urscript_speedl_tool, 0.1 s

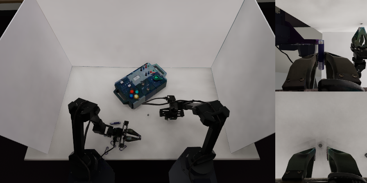R 181 1048 417, -12 99 0, -99 -12 -1, 21. L -15 971 272, 95 26 -15, 15 1 99, 12. Camera 1078, -2 86 51, 100 2 0

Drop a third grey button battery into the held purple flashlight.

speedl(in_tool([-0.010, -0.001, 0.019, 0.00, 0.00, 0.00]), a=5) # right
rq_move(172) # right
speedl(in_tool([0.000, 0.000, 0.000, 0.00, 0.00, 0.00]), a=5) # left
rq_move(255) # left
